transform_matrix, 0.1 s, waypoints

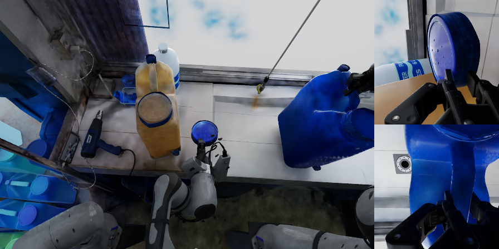R 519 -567 429, 2 6 -100, 1 100 6, 29. L 384 -38 169, 87 4 -50, -50 0 -87, 27. Camera 57 7 1034, 44 2 -90, 6 -100 1
right matrix: -1.000 0.013 0.019 0.519 0.014 0.998 0.061 -0.567 -0.018 0.061 -0.998 0.429; gripper: 0.029
left matrix: 0.035 -0.500 0.866 0.384 -0.999 0.003 0.042 -0.038 -0.024 -0.866 -0.499 0.169; gripper: 0.027

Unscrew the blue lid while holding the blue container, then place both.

right matrix: -1.000 -0.007 0.007 0.532 -0.007 0.999 0.050 -0.585 -0.007 0.050 -0.999 0.403; gripper: 0.000
left matrix: 0.077 -0.427 0.901 0.405 -0.997 -0.026 0.073 -0.033 -0.008 -0.904 -0.428 0.110; gripper: 0.000
